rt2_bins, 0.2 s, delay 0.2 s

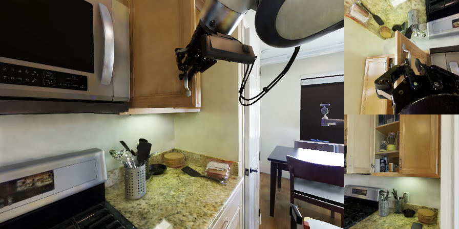R 443 227 604, 79 -35 -51, 41 91 0, 26. Camera 165 602 491, 67 -74 -3, -74 -67 -2

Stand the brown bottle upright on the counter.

0 128 128 128 128 128 128 182
